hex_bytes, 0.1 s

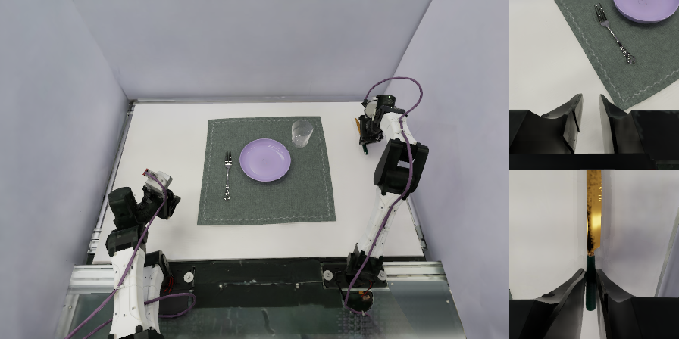R 439 910 674, 0 90 45, 100 -1 2, 11. L -256 816 379, 43 43 80, 88 -1 -47, 25. Camera 957, 0 86 51, 100 0 0

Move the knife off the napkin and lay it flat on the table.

7EA803829800800800FFF800800800800800800BA8
